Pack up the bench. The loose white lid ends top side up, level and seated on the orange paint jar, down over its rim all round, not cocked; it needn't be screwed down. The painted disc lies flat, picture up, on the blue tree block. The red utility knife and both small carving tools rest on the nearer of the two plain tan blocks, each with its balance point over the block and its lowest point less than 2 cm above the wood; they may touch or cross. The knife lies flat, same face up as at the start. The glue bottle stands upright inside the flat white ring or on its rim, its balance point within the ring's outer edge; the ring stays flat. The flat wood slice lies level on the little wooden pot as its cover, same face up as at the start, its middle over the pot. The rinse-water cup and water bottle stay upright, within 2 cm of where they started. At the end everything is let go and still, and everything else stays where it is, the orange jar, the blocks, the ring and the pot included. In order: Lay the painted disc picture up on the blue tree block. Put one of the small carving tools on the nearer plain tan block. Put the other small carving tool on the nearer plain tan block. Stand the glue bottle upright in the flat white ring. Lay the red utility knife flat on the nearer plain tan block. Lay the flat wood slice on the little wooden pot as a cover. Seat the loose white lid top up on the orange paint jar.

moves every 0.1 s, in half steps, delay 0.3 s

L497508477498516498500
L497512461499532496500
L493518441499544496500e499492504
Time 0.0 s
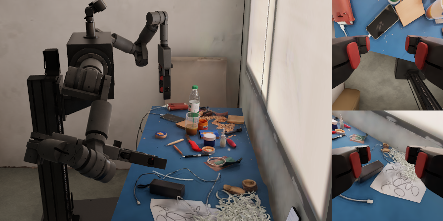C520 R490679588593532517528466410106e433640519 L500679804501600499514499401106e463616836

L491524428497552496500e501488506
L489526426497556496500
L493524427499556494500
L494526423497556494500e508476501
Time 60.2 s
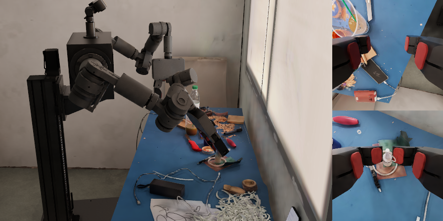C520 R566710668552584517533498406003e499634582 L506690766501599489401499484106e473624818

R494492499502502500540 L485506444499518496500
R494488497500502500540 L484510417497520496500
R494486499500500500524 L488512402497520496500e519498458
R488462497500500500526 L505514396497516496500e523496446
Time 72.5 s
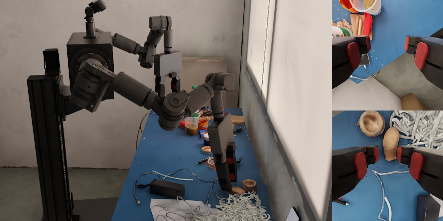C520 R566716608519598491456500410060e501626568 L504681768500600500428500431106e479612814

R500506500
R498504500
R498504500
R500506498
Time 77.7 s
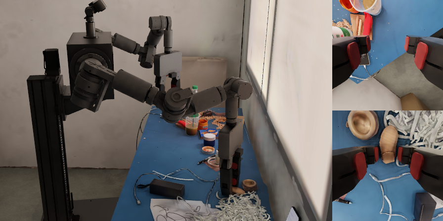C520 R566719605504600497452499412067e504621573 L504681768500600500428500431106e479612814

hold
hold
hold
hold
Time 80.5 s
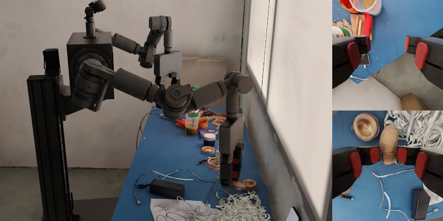C520 R567712604504600497452499412024e505618573 L504681768500600500428500431106e479612814

hold
hold
hold
R515498508498488498500
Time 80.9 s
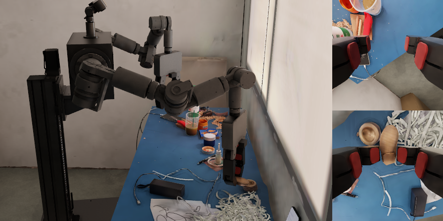C520 R569709603505600497452500412024e506615574 L504681768500600500428500431106e479612814

R530498518499476496500
R545496526499464494500
R555494529497456494500
R549504526497462494500
R543510524499468494500
R529518512501482496500
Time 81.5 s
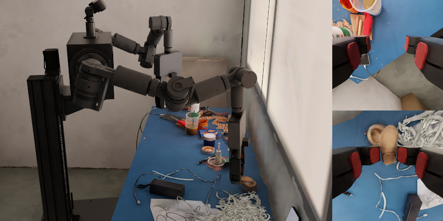C520 R575709607507600497471499404024e507612578 L504681768500600500428500431106e479612814

R514524504
R506514501
R500504500
hold
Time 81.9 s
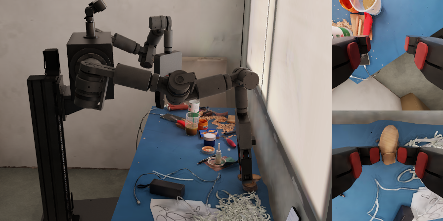C520 R583711610511599498490499401023e508608584 L504681768500600500428500431106e479612814

hold
hold
R500500500500498500540
R500498502500498500540
R500496500500500500526
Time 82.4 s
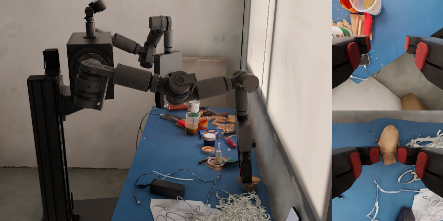C520 R583713610511599498490499401023e508609585 L504681768500600500428500431106e479612814

R500496500500500500508
R502490500500500500506
R502486500500500500506
R498470502500498500509
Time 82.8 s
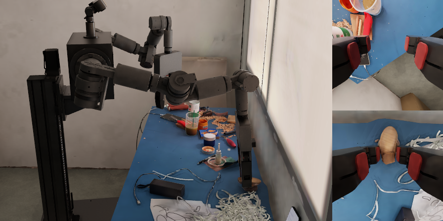C520 R583713610511599498490499400064e508609585 L504681768500600500428500431106e479612814

R494458501500498500512
R485446508500490488513
R476438517499480478511
R465438534499470476514
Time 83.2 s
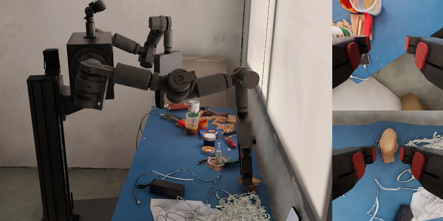C520 R583708611511599498491499400080e508608583 L504681768500600500428500431106e479612814

R463440556501466476510
R474456575500470486500
R484474591499472496500
R492480598498472498500
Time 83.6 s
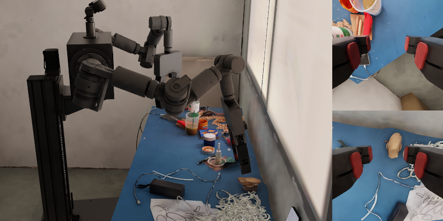C520 R578694618527596501507500400103e506613572 L504681768500600500428500431106e479612814

R491484602500472500500
R489488603500470500500e507470559
R487490603500468500500e505468559
R483492603500466502500
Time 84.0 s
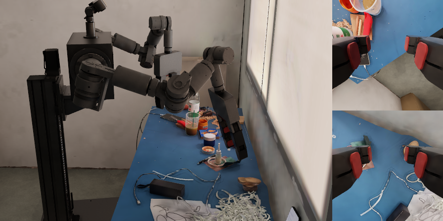C520 R575689637530595507527499404104e506612577 L504681768500600500428500431106e479612814

R481494602498462502500
R479498604498458502500
R479498602500458502500
R473504601500456502500
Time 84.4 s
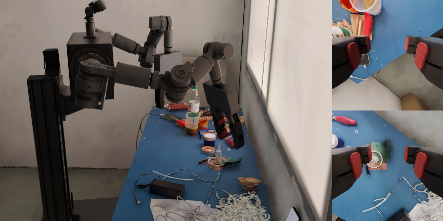C520 R573687658526595514550499413104e507607590 L504681768500600500428500431106e479612814

R469508601500456502500
R460522594498456502500
R455534585498456500500
R452552573500458500500
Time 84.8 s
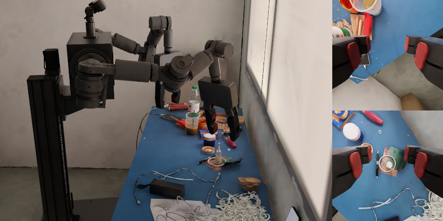C520 R567688679519596520575499433105e505602606 L504681768500600500428500431106e479612814

R453566556500462502500
R465570534500476502500e482512532
R481564522500488500500
R491536511
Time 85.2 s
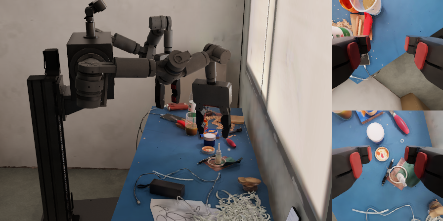C520 R558696696511596525592500460105e500599619 L504681768500600500428500431106e479612814

R502508502
hold
hold
hold
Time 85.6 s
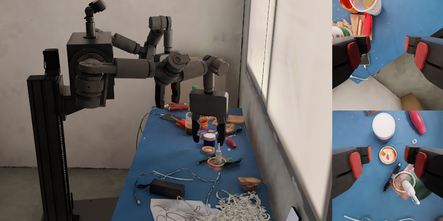C520 R554707700508596525595501468104e498602623 L504681768500600500428500431106e479612814

hold
hold
hold
hold
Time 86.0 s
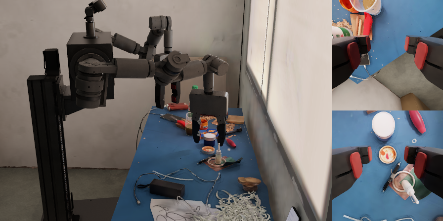C520 R555707699508596525595500468104e498602623 L504681768500600500428500431106e479612814

hold
hold
hold
hold
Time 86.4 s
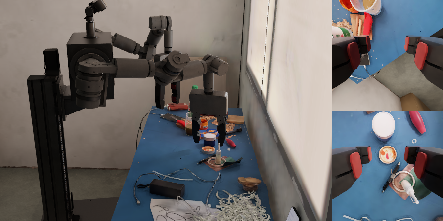C520 R555707699508596525595500468105e498602623 L504681768500600500428500431106e479612814

hold
hold
hold
hold
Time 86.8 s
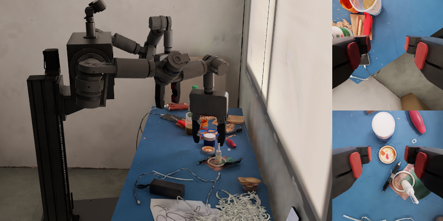C520 R555707699508596525595500468104e498602623 L504681768500600500428500431106e479612814

hold
hold
hold
hold
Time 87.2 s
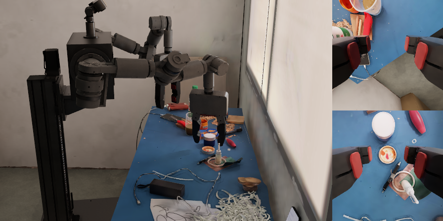C520 R555707699508596525595500468104e498602623 L504681768500600500428500431106e479612814

hold
hold
hold
hold
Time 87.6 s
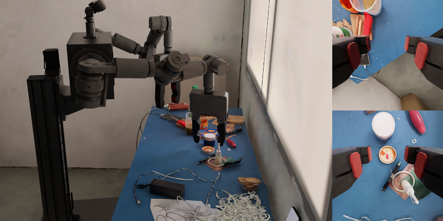C520 R555707699508596525595500468105e498602623 L504681768500600500428500431106e479612814

hold
hold
hold
hold
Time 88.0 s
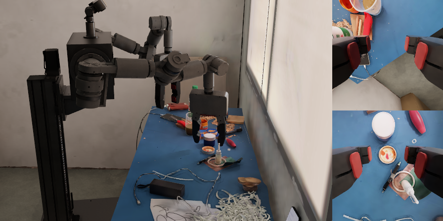C520 R555707699508596525595500468104e498602623 L504681768500600500428500431106e479612814

hold
hold
hold
hold
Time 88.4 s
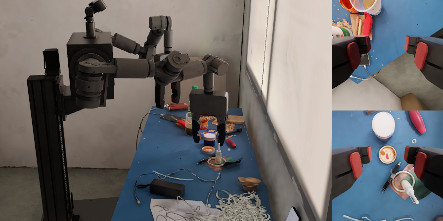C520 R555707699508596525595500468104e498602623 L504681768500600500428500431106e479612814

hold
hold
hold
hold
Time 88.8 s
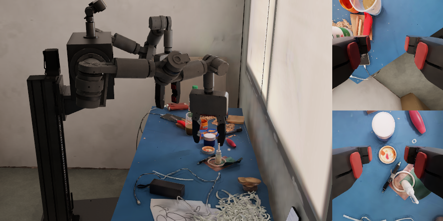C520 R555707699508596525595500468104e498602623 L504681768500600500428500431106e479612814

hold
hold
hold
hold
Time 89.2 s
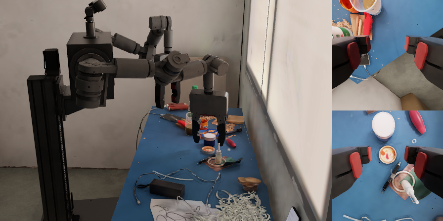C520 R555707699508596525595500468105e498602623 L504681768500600500428500431106e479612814

hold
hold
hold
hold
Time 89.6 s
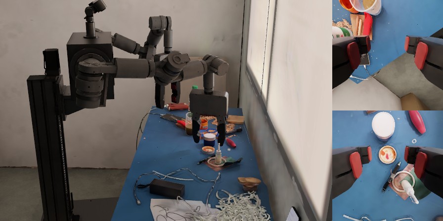C520 R555707699508596525595500468104e498602623 L504681768500600500428500431106e479612814

hold
R498512502500500500488
R497526506500498500488
R499532504
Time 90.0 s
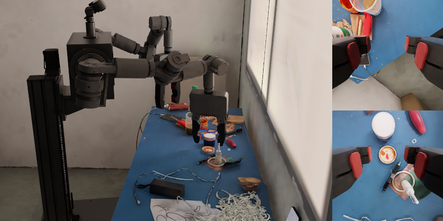C520 R555707699508596525595500468104e497602623 L504681768500600500428500431106e479612814

R500532500e500522498
R500530500e503526494
R500528498
R498520500
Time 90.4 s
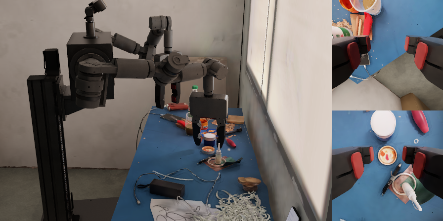C520 R555712700508596525595500469093e497603625 L504681768500600500428500431106e479612814

R500516500
R500514500500500500480
R500512498500500500480e501508494
R495504507502500500460
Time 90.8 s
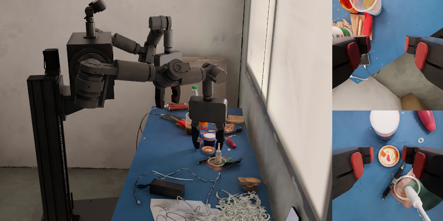C520 R554717701508596525595500469093e496606625 L504681768500600500428500431106e479612814

R496504503500500500460
R498506500500500500460
R500504500500500500468
R500504498500500500477
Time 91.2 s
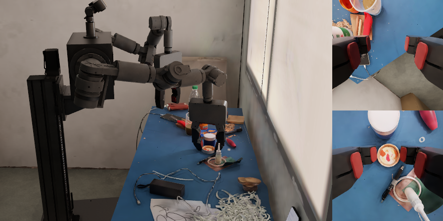C520 R554718701509596526595500470051e496608625 L504681768500600500428500431106e479612814

R500500500500500500478
R497470494500500500478
R498440486
R497432479
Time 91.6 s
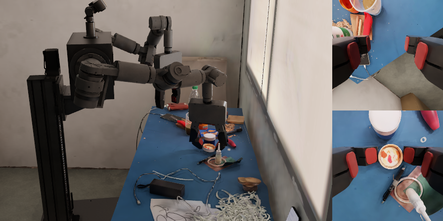C520 R554719701508596526595500470031e497608624 L504681768500600500428500431106e479612814

R496432481
R497460490
R501490496
hold
